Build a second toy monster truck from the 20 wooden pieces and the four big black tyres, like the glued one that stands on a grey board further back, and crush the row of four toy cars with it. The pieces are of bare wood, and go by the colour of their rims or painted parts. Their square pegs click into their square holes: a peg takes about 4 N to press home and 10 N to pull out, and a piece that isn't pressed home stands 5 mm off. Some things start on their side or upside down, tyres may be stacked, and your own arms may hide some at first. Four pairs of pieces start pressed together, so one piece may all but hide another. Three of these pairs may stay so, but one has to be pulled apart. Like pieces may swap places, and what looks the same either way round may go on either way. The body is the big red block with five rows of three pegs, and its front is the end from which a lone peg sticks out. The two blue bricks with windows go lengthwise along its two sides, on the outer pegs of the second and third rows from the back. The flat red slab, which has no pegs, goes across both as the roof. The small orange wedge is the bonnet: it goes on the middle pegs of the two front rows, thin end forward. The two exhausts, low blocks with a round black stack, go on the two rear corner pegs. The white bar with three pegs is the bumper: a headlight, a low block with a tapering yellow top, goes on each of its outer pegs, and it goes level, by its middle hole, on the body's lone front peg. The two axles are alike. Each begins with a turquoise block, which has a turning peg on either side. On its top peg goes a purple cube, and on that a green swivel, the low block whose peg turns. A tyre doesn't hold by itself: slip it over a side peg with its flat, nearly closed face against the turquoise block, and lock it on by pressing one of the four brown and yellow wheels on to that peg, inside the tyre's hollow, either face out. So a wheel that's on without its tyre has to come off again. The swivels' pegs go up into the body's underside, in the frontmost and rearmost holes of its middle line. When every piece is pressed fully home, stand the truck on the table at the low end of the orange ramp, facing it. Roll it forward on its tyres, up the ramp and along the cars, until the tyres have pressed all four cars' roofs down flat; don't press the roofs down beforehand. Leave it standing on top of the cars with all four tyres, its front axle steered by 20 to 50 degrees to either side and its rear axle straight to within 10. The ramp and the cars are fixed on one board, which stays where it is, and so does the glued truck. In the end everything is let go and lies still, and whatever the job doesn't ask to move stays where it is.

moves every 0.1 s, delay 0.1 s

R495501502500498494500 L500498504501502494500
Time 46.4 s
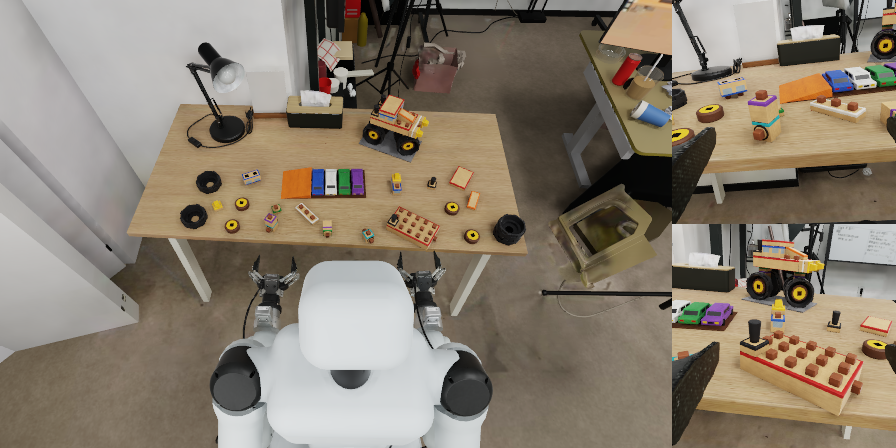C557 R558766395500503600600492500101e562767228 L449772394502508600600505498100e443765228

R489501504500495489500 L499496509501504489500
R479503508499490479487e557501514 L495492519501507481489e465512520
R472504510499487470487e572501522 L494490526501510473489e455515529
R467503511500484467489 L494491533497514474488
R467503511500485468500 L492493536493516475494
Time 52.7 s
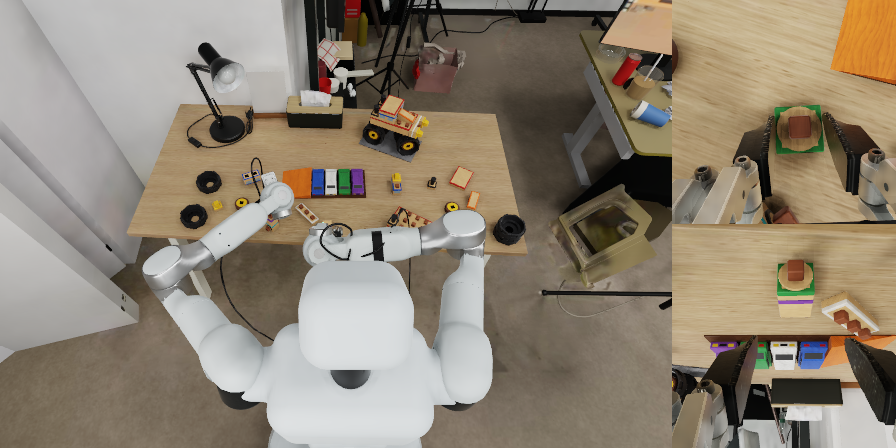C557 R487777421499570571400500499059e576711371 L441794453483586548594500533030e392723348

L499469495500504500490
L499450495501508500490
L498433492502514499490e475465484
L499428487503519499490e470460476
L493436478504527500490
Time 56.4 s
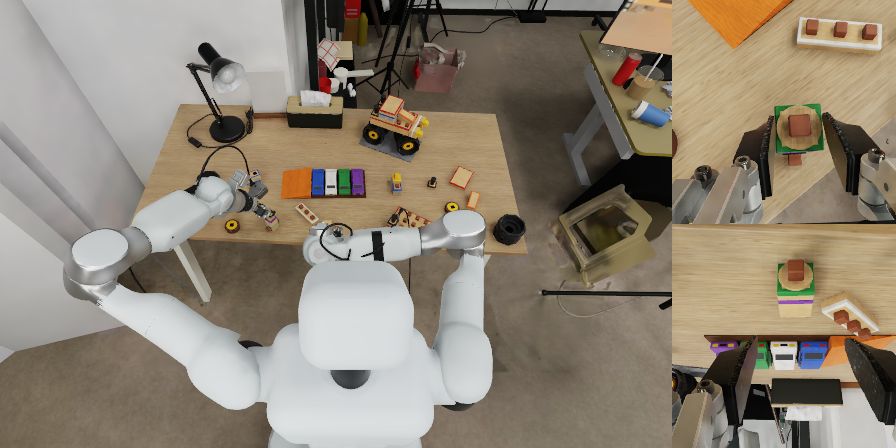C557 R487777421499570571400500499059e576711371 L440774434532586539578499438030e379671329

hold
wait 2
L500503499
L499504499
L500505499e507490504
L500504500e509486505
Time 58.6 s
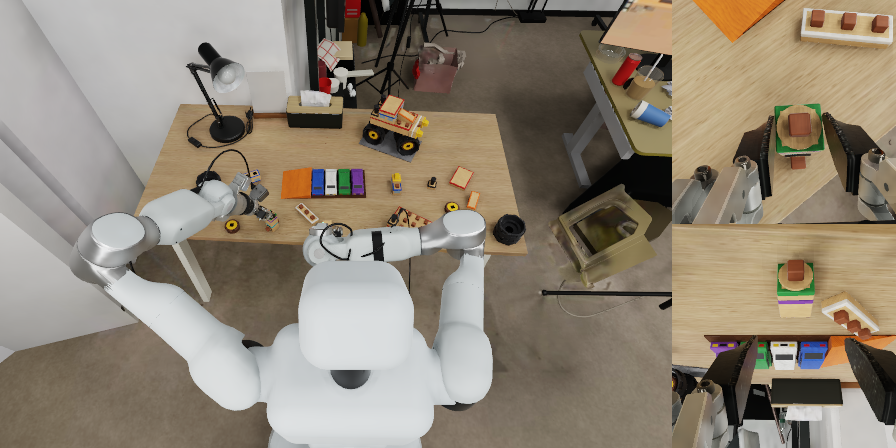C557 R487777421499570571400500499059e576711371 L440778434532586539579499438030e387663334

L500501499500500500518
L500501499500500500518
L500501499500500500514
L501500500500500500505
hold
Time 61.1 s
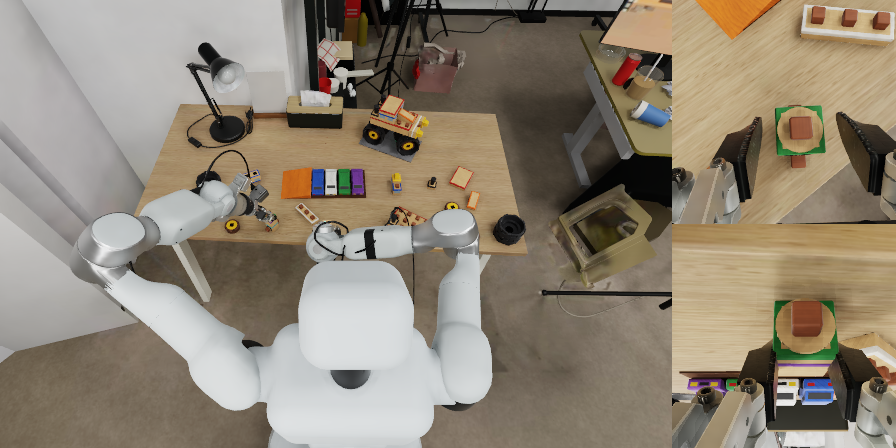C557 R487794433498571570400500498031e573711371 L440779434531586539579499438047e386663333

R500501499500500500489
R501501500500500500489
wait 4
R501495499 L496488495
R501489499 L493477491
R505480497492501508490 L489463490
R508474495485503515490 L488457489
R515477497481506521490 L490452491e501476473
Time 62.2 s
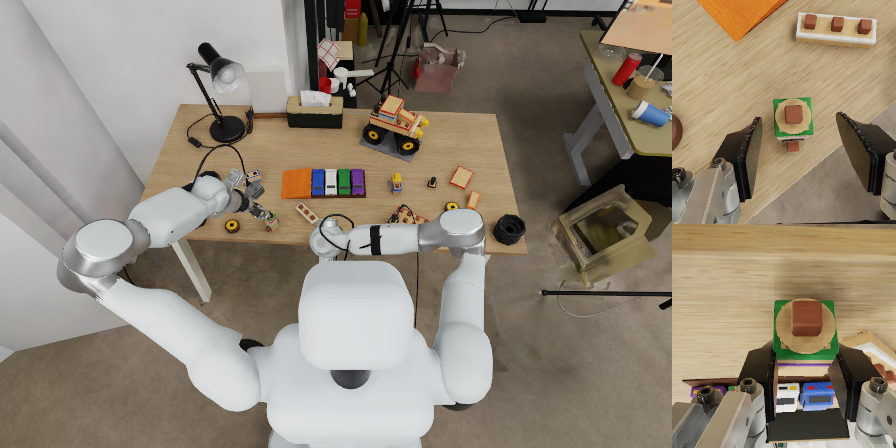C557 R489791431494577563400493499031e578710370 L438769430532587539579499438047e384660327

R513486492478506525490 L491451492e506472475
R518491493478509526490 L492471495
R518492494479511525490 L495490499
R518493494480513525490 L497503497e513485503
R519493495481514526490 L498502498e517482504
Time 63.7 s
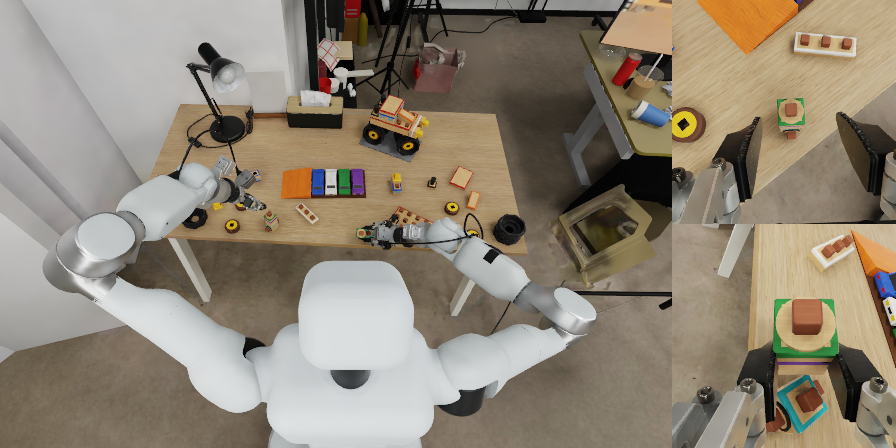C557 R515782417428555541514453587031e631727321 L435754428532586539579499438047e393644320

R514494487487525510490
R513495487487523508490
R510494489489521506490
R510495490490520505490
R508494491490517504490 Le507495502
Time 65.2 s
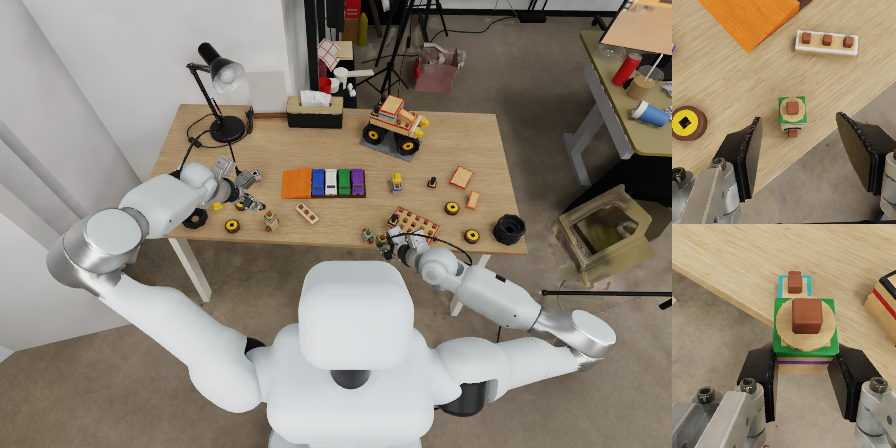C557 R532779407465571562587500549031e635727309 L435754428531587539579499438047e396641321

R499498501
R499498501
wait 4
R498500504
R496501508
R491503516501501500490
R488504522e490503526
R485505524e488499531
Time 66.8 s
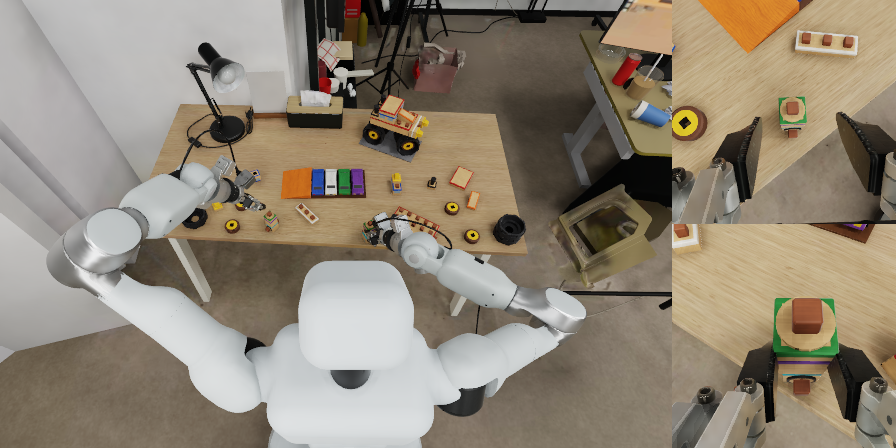C557 R522781422466569563588500548031e627732325 L435754428531587539579499438047e396641321

R503501501
R502501500
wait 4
R501503501
R501505502500500499490
R500505502e500489506
R499504500e501486507
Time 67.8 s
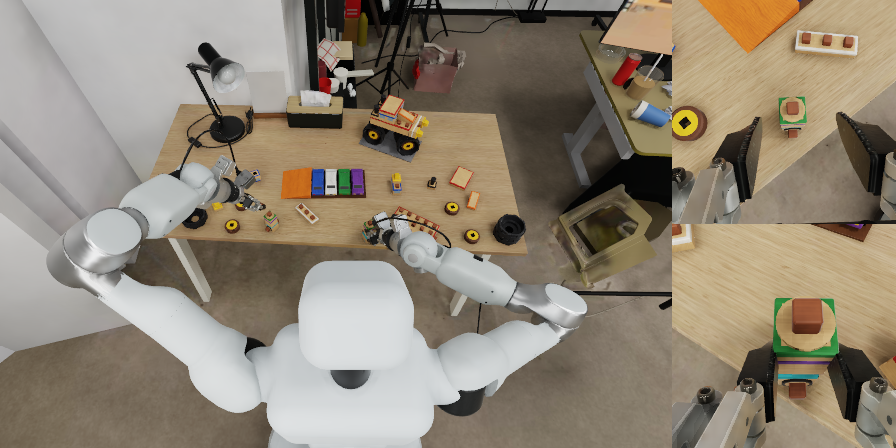C557 R523783423467570563588499547031e628729326 L435754428531587539579499438047e396641321

R500503500
R501504500
R500505500
R500506501e500490505
R499507500e500488506
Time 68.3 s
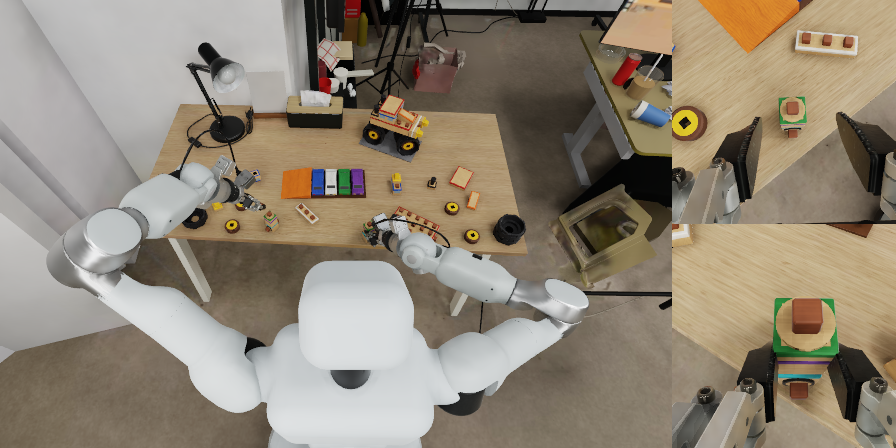C557 R522784423467570564588499547031e628726328 L435754428531587539579499438047e396641321

R501506499
R501508497498500499490
R501509496
R501510496
R501511495498499499490e500491504
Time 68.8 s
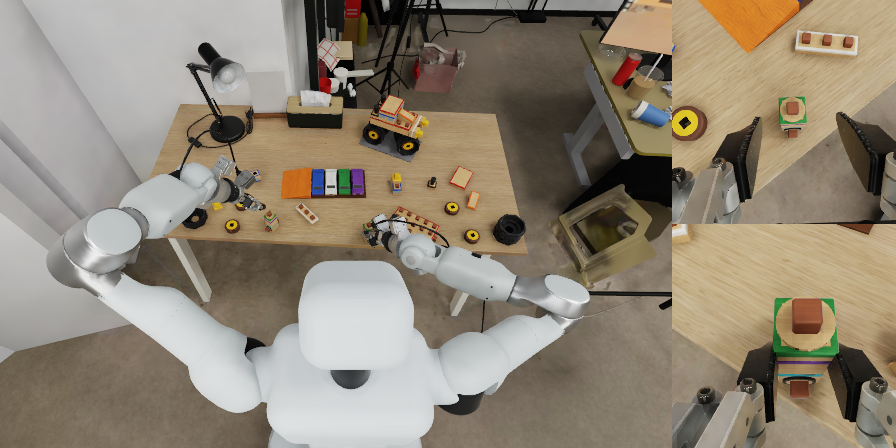C557 R522786423467570564588499547031e628723329 L435754428531587539579499438047e396641321

R501511495497499499490e500489505
R502513493496499499490
R502513493497500499490
R500500500500500500490
hold
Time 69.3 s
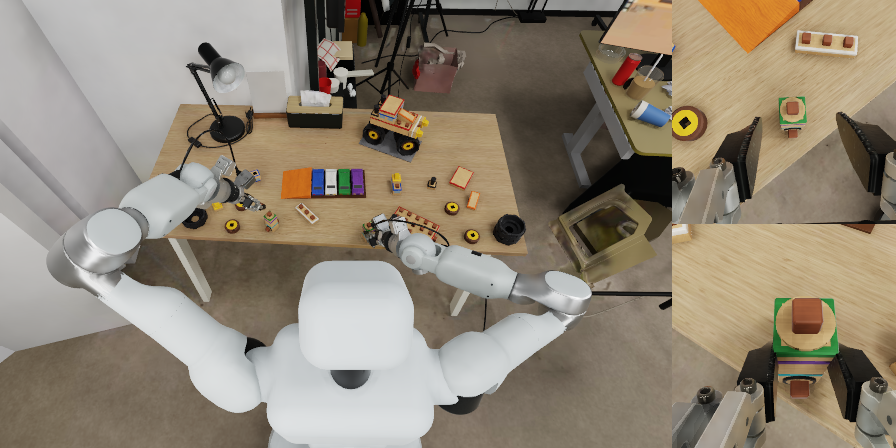C557 R522786423466570563588500548031e628720331 L435754428531587539579499438047e396641321

R500502499
R500502499
R500502499500500500518
R500502499500500500518
R500501499500500500514
hold
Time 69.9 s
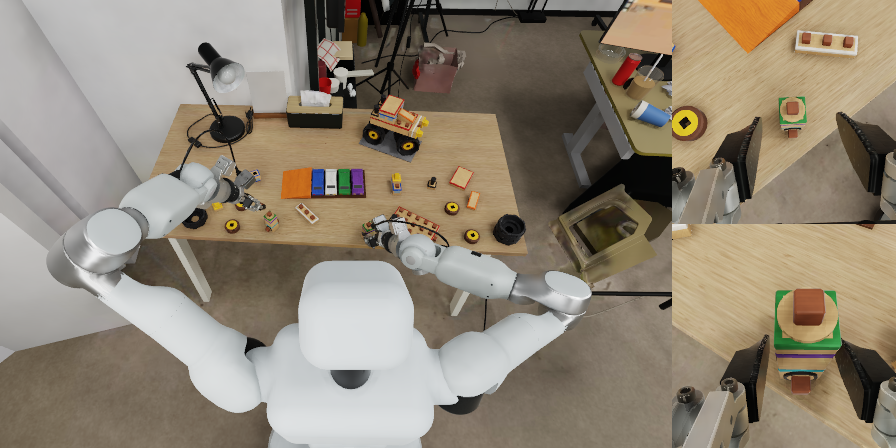C557 R522787423466570563588500548045e628720330 L435754428531587539579499438047e396641321

hold
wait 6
R502496497
R504492494
R507479490
R509468487499501500500
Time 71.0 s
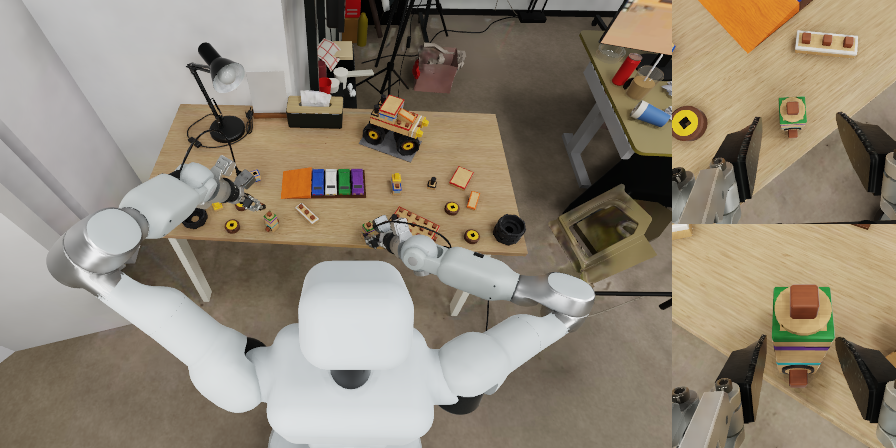C557 R524785421466570563588500547047e629718329 L435754428531587539579499438047e396641321

R510453500500502500500
R508444512500503500500e502476504
R509438521500504499500e498473510
R510438524500505499500
R511439527500506500500
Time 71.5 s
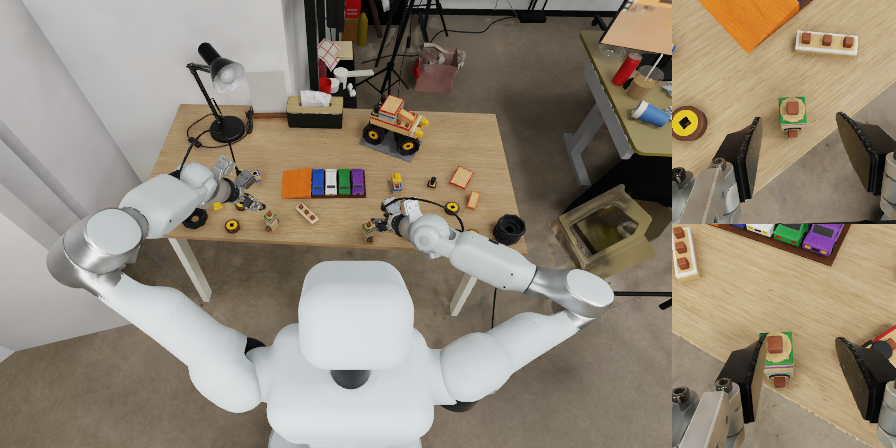C557 R529761423470573562591501542047e631708328 L435754428531587539579499438047e396641321

R512441529500506499500
R516450536500507499505e490462516
R520458542499509499505e487453515
R527480548497512498505
R528497552497513498500
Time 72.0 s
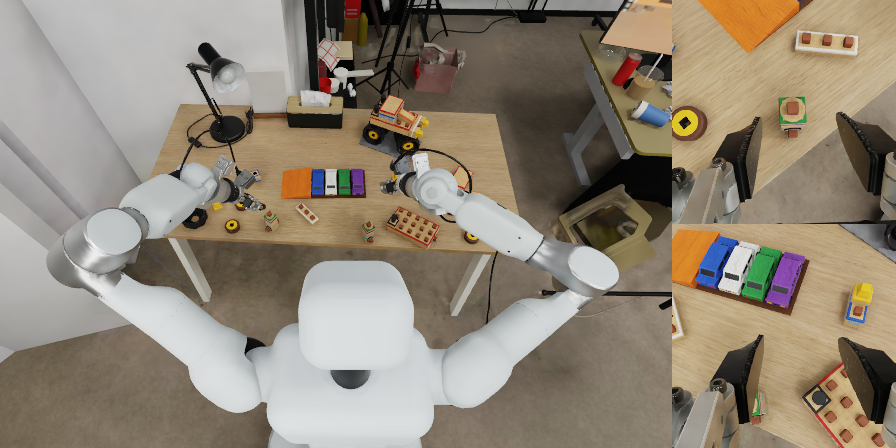C557 R537738440479575563595501530051e626694336 L435754428531587539579499438047e396641321

R524525543496511499500
R521540536497509499500e487499516
R516552526497507499500e489502513
R514552522497506499500
R511553518497505500500
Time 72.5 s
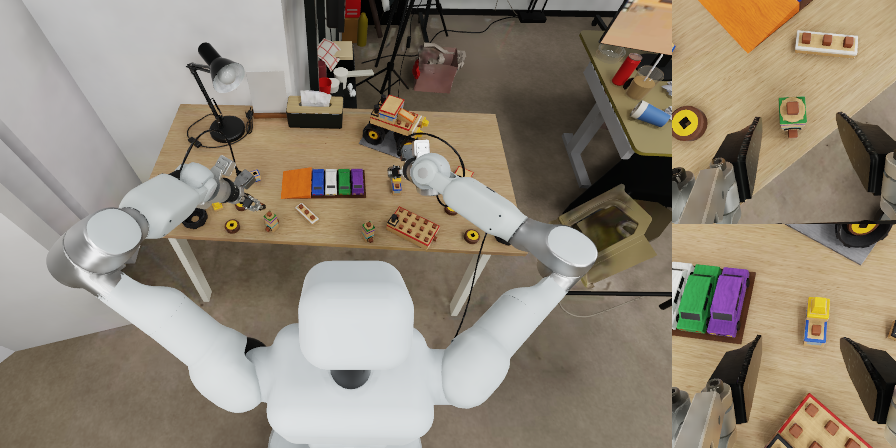C557 R547752459491578563599500514053e619692345 L435754428531587539579499438047e396641321

R511554517498504499500
R510554516498504499500
R509554515498505500500
R506533509498503500500e491506509
R503512502e496498504
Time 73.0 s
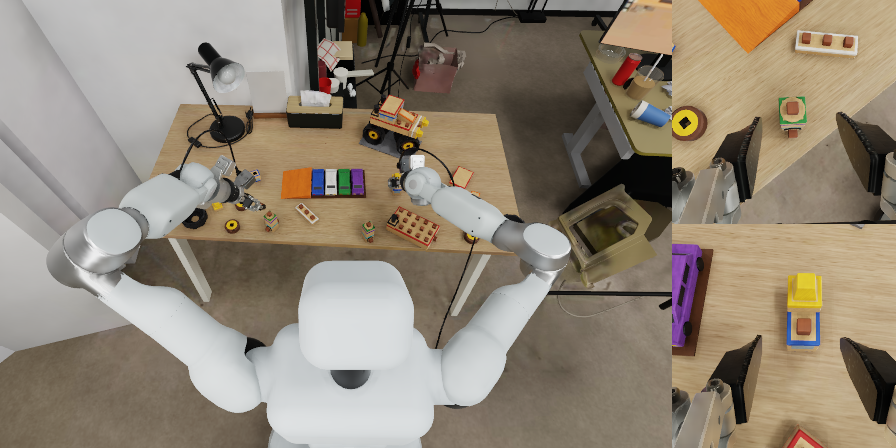C557 R551777467496579561600500506053e614700351 L435754428531587539579499438047e396641321

R501498502
R499498501
hold
hold
R499505504
R499510508
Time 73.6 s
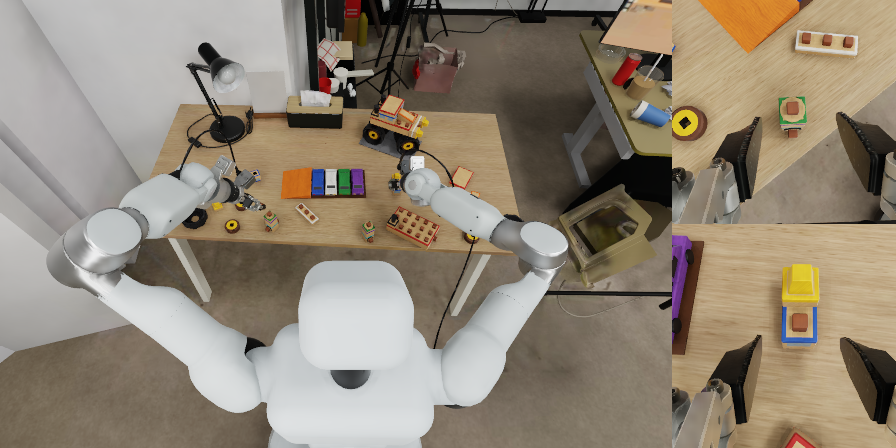C557 R552779467496580560600500506053e613700352 L435754428531587539579499438047e396641321

R501521514500501499500
R502528519500502499500
R502529518
R503526517
R503519514e487503509
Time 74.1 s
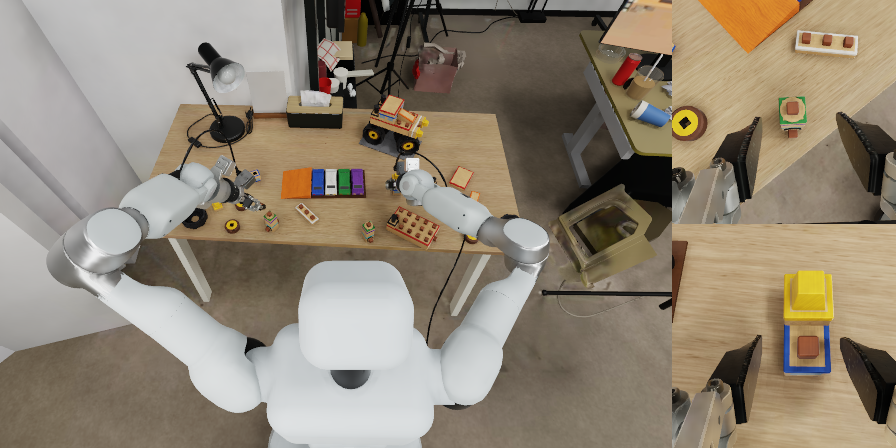C557 R551789475497579561600500505053e607704357 L435754428531587539579499438047e396641321

R502515510e489500507
R503506506500501500466
R502502502501501500466
R501501500500500500475
R500502498499500500489
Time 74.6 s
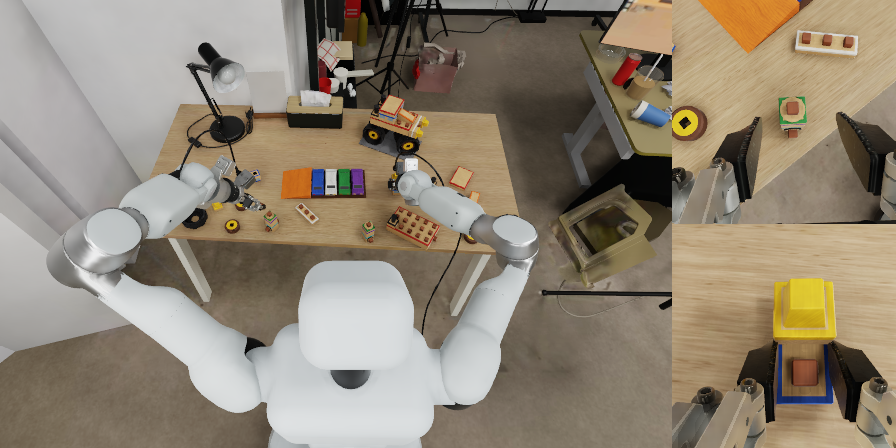C557 R551793479497579561600500504031e603705359 L435754428531587539579499438047e396641321

R501501499500500500488
R501501499500500499488
hold
hold
hold
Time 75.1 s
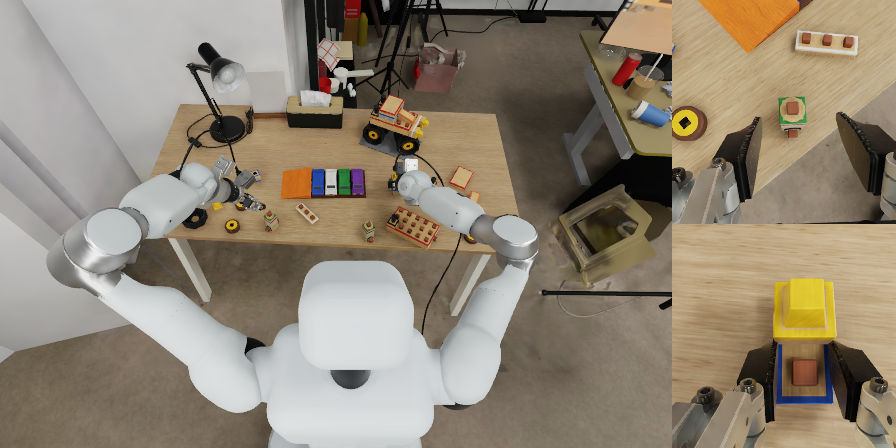C557 R552793479498579561600500504031e603705359 L435754428531587539579499438047e397641322

hold
R500495499 L508498501502506500500
R500489499 L516496501503512500500
R489476490501494499490 L531493502506522500500
R481465481503489497490 L543490504508531500500
R467465468505482495490 L547490504509534499500
R458472458506478494490 L547489505509534499500e502515524
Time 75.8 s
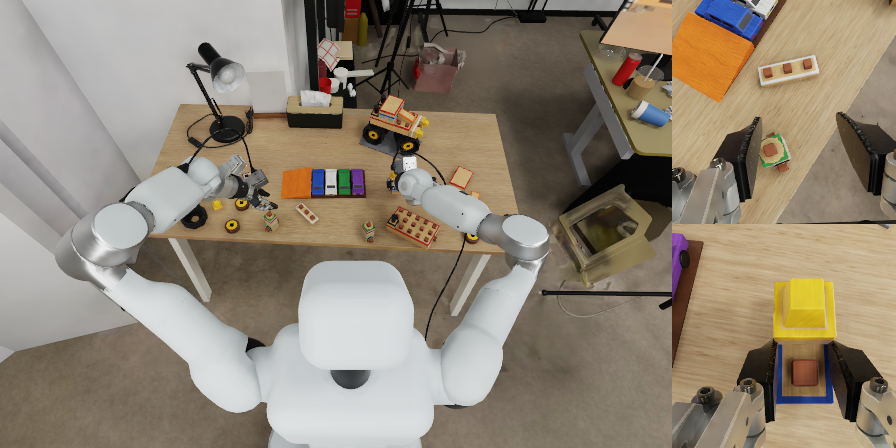C557 R547784473495578562599495515031e607700356 L449751428545583533550507414047e398643326

R455476453506476493490 L547490504509533499500e504517527
R455476453506476493490e512476487 L549487506510533498500
R455475453506477493490e509474489 L546489506509533499500
R457474454506477493490 L545490506509532500500
R458476455505477493490 L539491507508528500500
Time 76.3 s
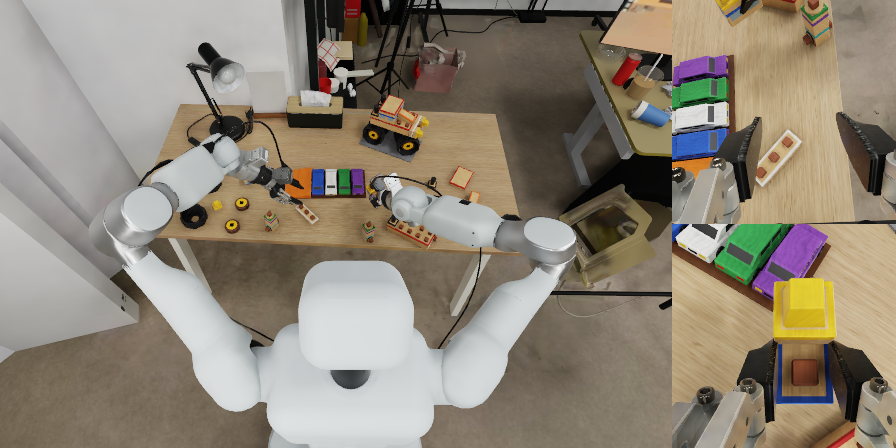C557 R526772451479573565583478551031e614690350 L472745429561578512491522403047e404649340

R461477457505478494490 L535492506507524499500e515519527
R464478460505480494490 L530493506507521499500e511520523
R467480463505482494490e494469496 L530492504506519498500
R479487479503489497490e491470498 L529492503505518499500
R492493494501496499490 L526494504505518500500
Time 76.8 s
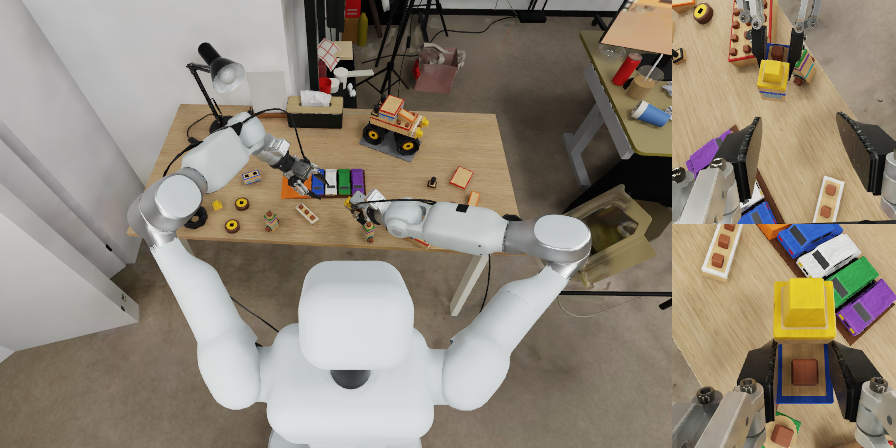C557 R509763431465571561558465574031e615680346 L489742430563578495453533418047e412657353

R500498501 L516496504503511499500e508515513
R499498501 L506498504e497510505
R499498501 L501499502
R499497501
R499497501
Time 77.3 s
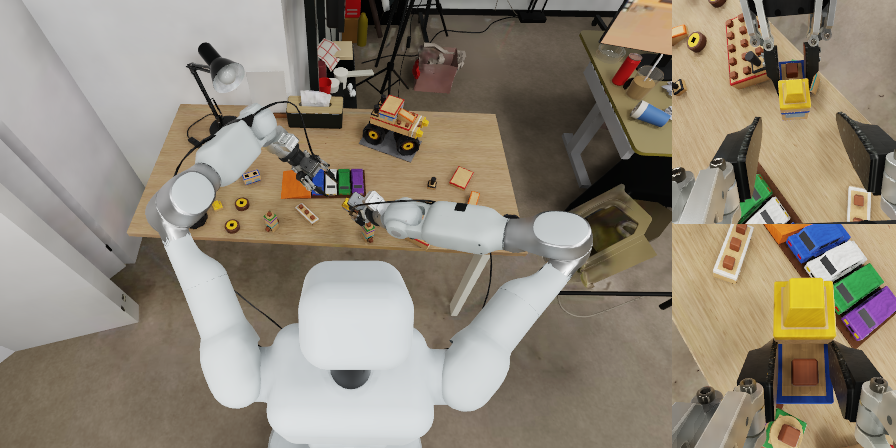C557 R508762430464571561556465575031e613677346 L494740431562578489443536426047e417661358

R499498500
hold
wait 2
L503504499
L506508499
L512517496
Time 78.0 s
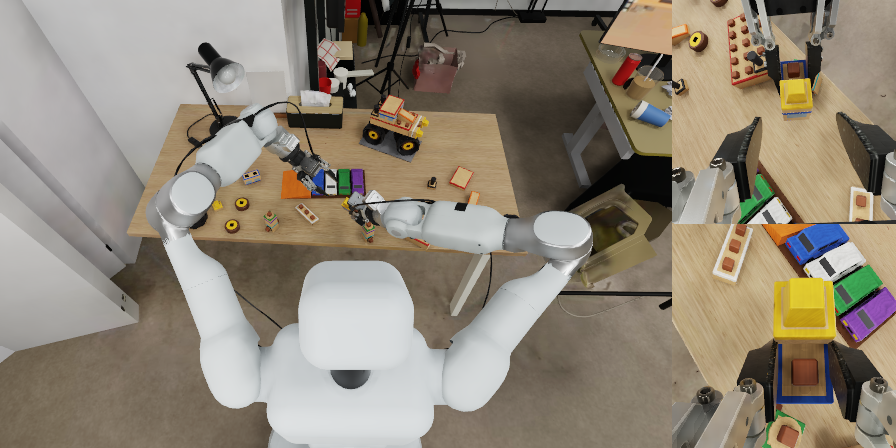C557 R508762430464571561556465575031e613676346 L494741431563577490443536426047e417662358

L517524495e498513506
L517528493e497516507
L520523493499500499500
L516517494
L512513495
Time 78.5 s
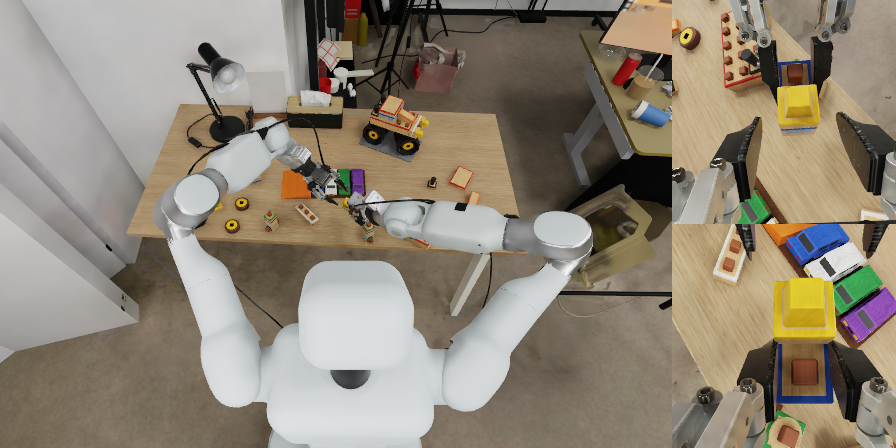C557 R508762430464571561556465575031e613676346 L502751430562577490444536426047e417666361

L509513496e497512504
L509513496e496514504
L509506496499500498471
L504501498499500499471
L501500499500500500480
